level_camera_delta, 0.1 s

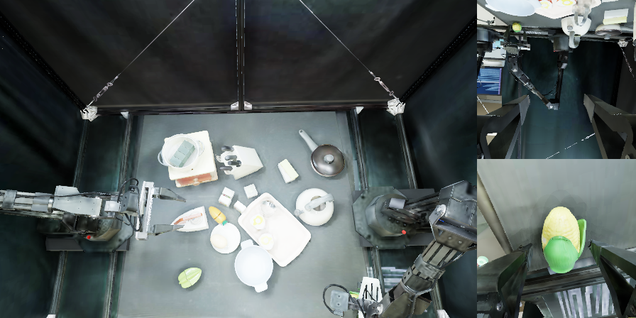R 362 1038 -95, 1 100 2, 19 -2 98, 63. L -167 827 144, 99 15 -4, 3 6 100, 63. Camera 1062, -1 94 34, 100 1 0

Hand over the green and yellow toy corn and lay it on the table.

R507501498499500500500 L500500500
